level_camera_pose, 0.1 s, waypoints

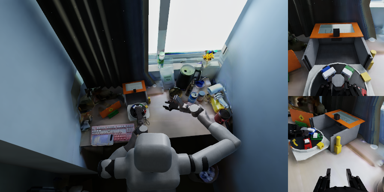R 153 1222 619, -79 44 42, 47 0 88, 35. L -78 1236 586, -16 39 91, 99 0 17, 26. Camera 1335, -2 87 50, 100 2 0
R538806405421544542547500588035 L480809397484539591599500517026

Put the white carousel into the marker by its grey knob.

R538806404421544542547500588036 L480810399484540590598499518012
